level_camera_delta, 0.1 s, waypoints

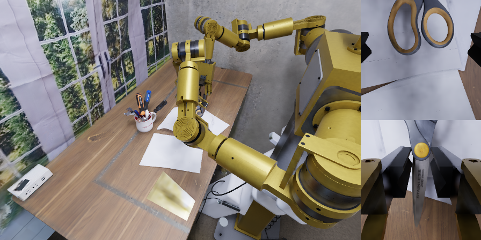R 110 639 831, -5 99 -9, -89 0 45, 20. L 64 613 736, 21 92 32, 85 -1 -53, 91. Camera 781, 0 68 73, 100 1 0

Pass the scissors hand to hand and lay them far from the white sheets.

R499501501500500500480 L504499504500500501500
